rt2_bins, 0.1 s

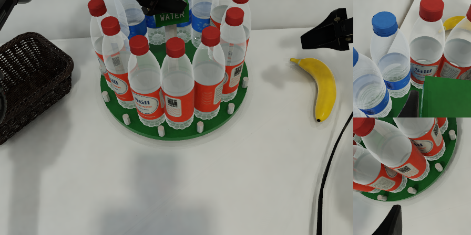R 349 -225 251, 43 52 -73, 43 -83 -34, 100. L 468 31 264, 26 -77 -59, -94 -33 2, 83. Camera -8 10 587, 54 3 -84, -1 -100 -4

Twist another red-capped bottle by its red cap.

0 128 128 128 128 128 128 0 124 125 132 130 130 139 50
